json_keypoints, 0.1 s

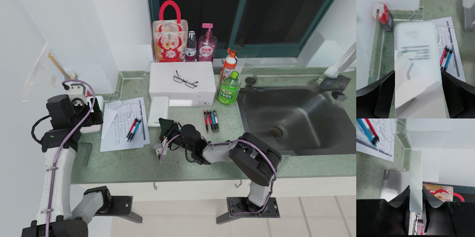R 328 87 160, 50 85 -15, 13 10 99, 16. L 307 358 264, 85 7 -52, 8 -100 0, 73. Camera -115 4 920, 52 1 -85, 1 -100 0
{"right": {"points": [268.6, -15.3, 178.5, 326.0, 85.4, 142.6, 330.8, 88.9, 178.2]}, "left": {"points": [204.6, 349.9, 325.5, 310.8, 312.1, 263.5, 303.3, 404.7, 263.6]}}

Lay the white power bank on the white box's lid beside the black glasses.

{"right": {"points": [268.8, -11.9, 201.6, 328.6, 91.9, 189.4, 328.8, 92.2, 209.4]}, "left": {"points": [204.7, 349.9, 325.6, 310.4, 319.5, 263.7, 304.0, 397.2, 263.9]}}
